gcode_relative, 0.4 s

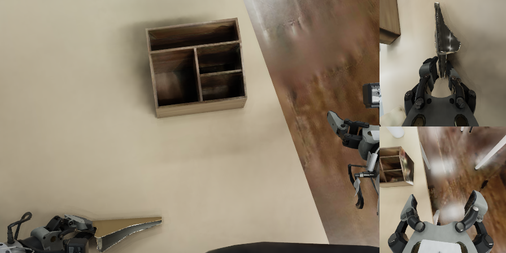R 454 -244 198, 80 11 -59, 14 -99 0, 121. L 216 271 18, 43 -62 -66, -86 -6 -51, 18. Camera 185 53 1017, 26 2 -97, 7 -100 0

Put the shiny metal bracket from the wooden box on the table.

T2 G91 G1 X3.1 Y-3.5 Z3.8 A-0.8 B-0.8 C-0.2 S0.0
